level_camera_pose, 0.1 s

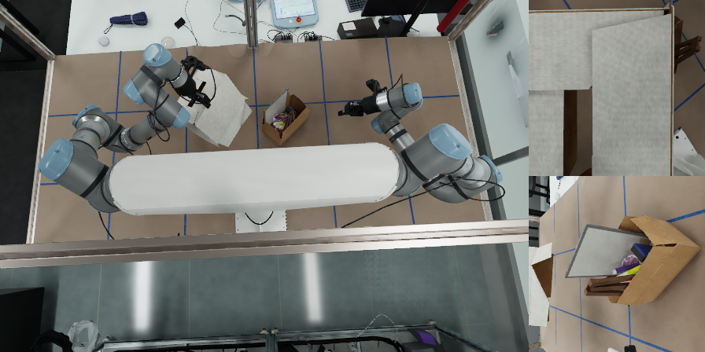R 331 1288 580, -77 64 2, 64 77 -2, 0. L -260 1150 564, 28 96 -6, 81 -27 -52, 63. Camera 1645, -1 98 22, 100 1 0
R583822395423564502564577498000 L435787391528596494581473448063

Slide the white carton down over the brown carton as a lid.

L455776394514599497579487440022
